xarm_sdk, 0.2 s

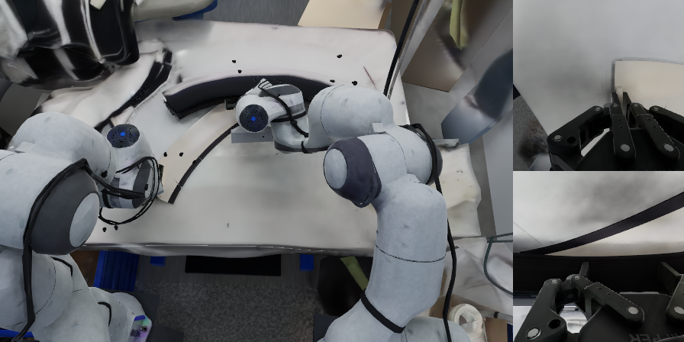R 701 46 34, 66 11 -75, -16 99 0, 88. L 350 278 26, -1 2 -100, 97 -23 -2, 9. Camera -36 -42 1112, 41 3 -91, 11 -99 2
right.set_servo_cartesian([700.8, 45.6, 33.9, 179.8, 41.6, -170.8])
right.set_gripper_position(844)
left.set_servo_cartesian([350.5, 278.1, 25.9, -179.1, -1.0, 76.5])
left.set_gripper_position(83)

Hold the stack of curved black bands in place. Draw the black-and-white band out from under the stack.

right.set_servo_cartesian([700.9, 45.4, 33.9, 179.8, 41.7, -170.8])
right.set_gripper_position(850)
left.set_servo_cartesian([345.8, 273.4, 32.8, -179.7, 0.0, 77.2])
left.set_gripper_position(0)
